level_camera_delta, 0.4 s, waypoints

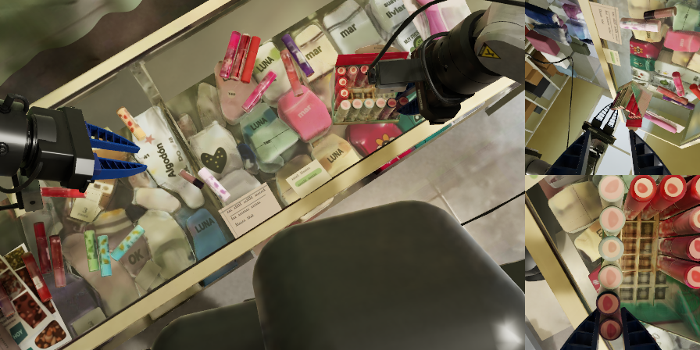R 230 872 286, -26 97 -2, -8 0 100, 17. L -174 744 169, 76 64 2, -39 44 81, 31. Camera 950, 0 98 19, 100 0 0

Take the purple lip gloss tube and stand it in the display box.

R498498501500500500528 L500500500500500500501
